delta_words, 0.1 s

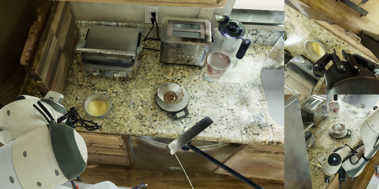R -337 981 453, 24 93 27, -88 33 -34, 31. Camera 1040, -1 86 51, 100 1 0

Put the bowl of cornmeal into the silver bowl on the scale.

R right 22 up 22 away 15 tipnear 2 ccw 8 tipright 6 open 5
